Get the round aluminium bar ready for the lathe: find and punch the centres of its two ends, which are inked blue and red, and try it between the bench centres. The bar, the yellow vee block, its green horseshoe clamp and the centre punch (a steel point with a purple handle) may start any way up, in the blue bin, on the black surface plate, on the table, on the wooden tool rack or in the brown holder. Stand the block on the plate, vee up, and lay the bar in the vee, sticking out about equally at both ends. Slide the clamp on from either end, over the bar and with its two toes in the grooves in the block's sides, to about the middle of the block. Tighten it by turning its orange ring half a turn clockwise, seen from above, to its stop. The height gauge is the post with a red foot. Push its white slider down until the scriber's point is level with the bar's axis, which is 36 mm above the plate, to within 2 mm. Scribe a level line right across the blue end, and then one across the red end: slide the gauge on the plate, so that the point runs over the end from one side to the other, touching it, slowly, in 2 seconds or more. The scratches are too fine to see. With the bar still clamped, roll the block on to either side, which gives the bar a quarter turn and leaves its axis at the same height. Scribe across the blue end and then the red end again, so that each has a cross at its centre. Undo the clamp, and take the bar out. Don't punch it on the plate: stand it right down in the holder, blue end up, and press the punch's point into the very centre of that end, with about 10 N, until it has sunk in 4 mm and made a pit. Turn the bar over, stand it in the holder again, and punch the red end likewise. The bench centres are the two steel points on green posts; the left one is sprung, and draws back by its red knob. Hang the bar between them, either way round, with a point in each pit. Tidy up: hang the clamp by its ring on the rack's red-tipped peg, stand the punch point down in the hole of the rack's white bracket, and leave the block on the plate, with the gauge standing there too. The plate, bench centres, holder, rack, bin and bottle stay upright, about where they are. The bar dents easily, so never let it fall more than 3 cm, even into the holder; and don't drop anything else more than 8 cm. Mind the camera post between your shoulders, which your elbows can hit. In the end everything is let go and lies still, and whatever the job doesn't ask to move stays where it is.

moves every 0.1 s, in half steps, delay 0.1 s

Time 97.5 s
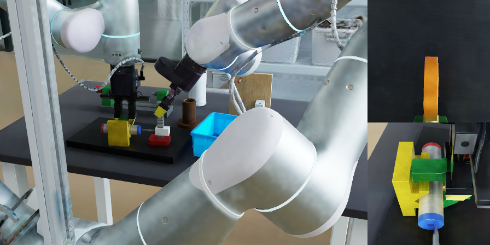C523 R482618534444582509516500599012e588520438 L458634543498600500598502481020e365500497

R506500513
R506500513
R506500513
R506500511
R506500511
R506500511
R506500513
R507500515
R507500517
R507500517
R507500517
R507500517
R507500517
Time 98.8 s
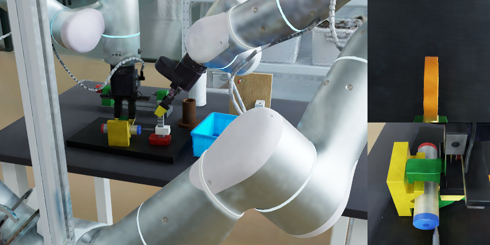C523 R482618535444582509516500599012e587520438 L458634543498600500598502481020e365500497

R506500517
R506500517
R507500517
R511494513
R512488511
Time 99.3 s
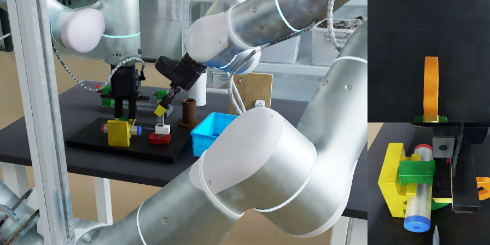C523 R482618536444582509516500599012e587520439 L458634543498600500598502481020e365500497

R521484508 L498496501
R530480509 L498492501
R536482495 L502494499500514500490
R537486479 L506494500500526500490
R535492472 L513496494500552500490
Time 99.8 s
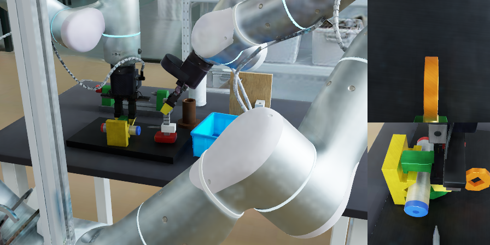C523 R487617535444582509517500599012e590520435 L458633542498600500596502474020e365500498

R530496476 L516496491499574498490
R521496487 L518496484499588498490
R515496493 L517494482499596498490
R508496499 L513494477499598498490
R503494503 L510494474499598498490
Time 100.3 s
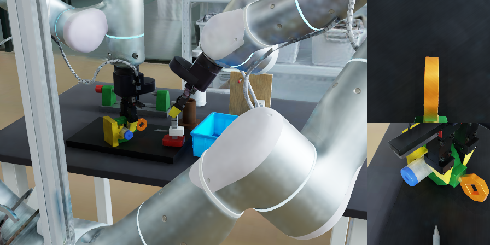C523 R492617529444582509517501599012e593519429 L461633539498600501549502413020e362503501

R502494506 L504494473499598498490
R502494506 L500496473499598498490
R502494506 L493496477499598498490
R502494506 L487496479499598498490
R504494505 L484494482499596498490
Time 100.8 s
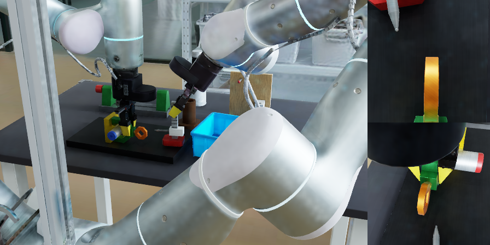C523 R492617529444582509517501599012e593519429 L460633533500600502456502410020e356506504

R503496503 L481494485499596498490
R494498506 L478496490499598498490
R486498509 L475496493500598500490
R478502511 L477496499500586500490
R474502517 L482494504499574498490
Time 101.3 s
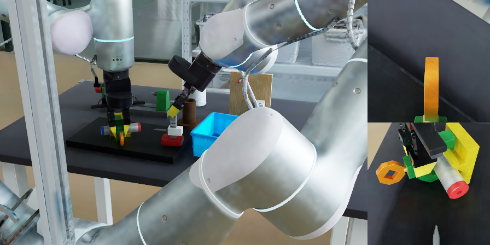C523 R490617530443582509517501599012e593519430 L454633530501600501401501483020e348509506

R476506516 L489496504499552498490
R477512514 L491498505499532498490
R485512511 L497502503502516499490
R489510510 L499506503
R491504511
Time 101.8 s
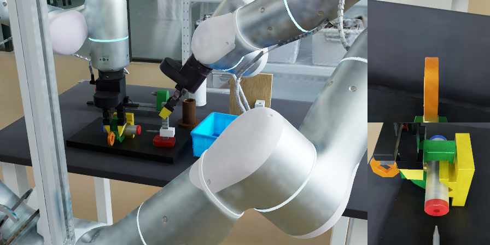C523 R485618532443582510517500599012e590519435 L452634531502600500402502519020e343511507

R493502511
R496502508
R499502504
R501502504
R501502504
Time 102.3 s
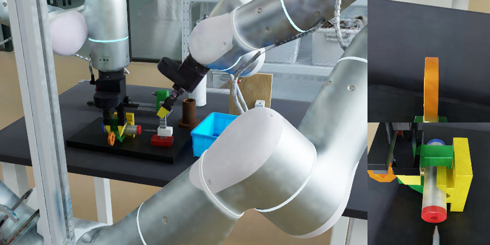C523 R484618533443582510517500599012e589520436 L452634531502600501402502519020e344511507

R501502504
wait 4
R501502504
R500502506
R496502508
R494500506
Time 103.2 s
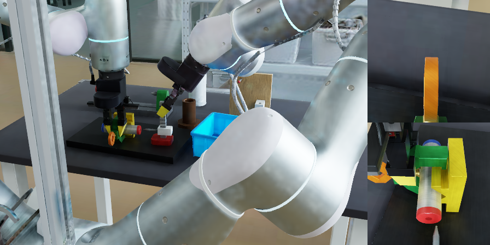C523 R484618534443582510517500598012e588520437 L452634531502600501402502519020e344511507

R492502502
R492502501
R491502499
R493502498
R495502497
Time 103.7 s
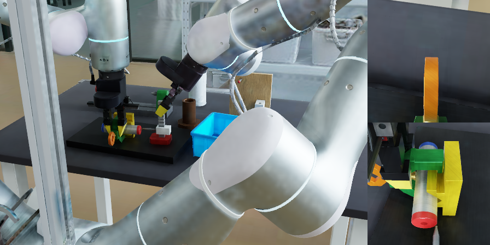C523 R483618535444582510518500598012e588520438 L452634531502600501402502519020e344511507

R497502497
R497502497
R497502497
R497502497
R497502497
R497502497
R497502497
R503500497
R507500496
R506500494
R504500492
R496500493
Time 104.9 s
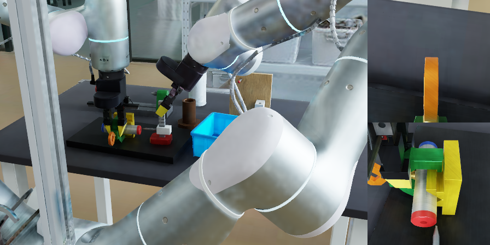C523 R483618535444582510518500598012e588520438 L452634531502600501402502519020e344511507

R488500495
R488500495
R487500494
R492500494
R494500496
